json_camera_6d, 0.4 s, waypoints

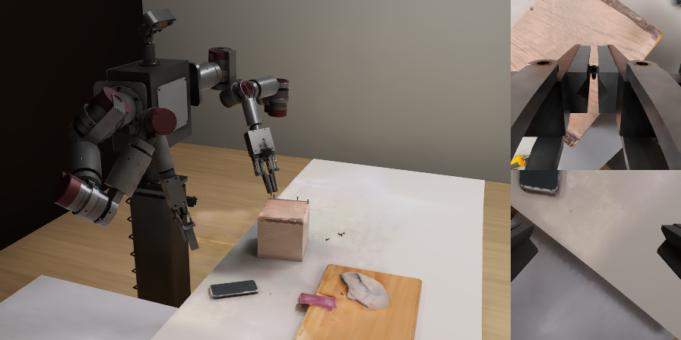R -172 203 1511, 27 93 23, 33 13 -93, 82. L 54 60 1870, 25 96 -12, -89 19 -41, 5. Camera 912, 0 -94 -34
{"right": {"position": [-0.172, 0.203, 1.511], "rotation": [0.902, -0.332, 0.277, 0.334, 0.130, -0.934], "gripper": 0.082}, "left": {"position": [0.054, 0.060, 1.870], "rotation": [0.367, -0.208, -0.907, -0.895, 0.187, -0.405], "gripper": 0.005}}

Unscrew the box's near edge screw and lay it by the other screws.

{"right": {"position": [-0.172, 0.203, 1.511], "rotation": [0.901, -0.332, 0.278, 0.336, 0.131, -0.933], "gripper": 0.082}, "left": {"position": [0.066, 0.052, 1.869], "rotation": [0.272, -0.156, -0.949, -0.948, 0.122, -0.292], "gripper": 0.000}}
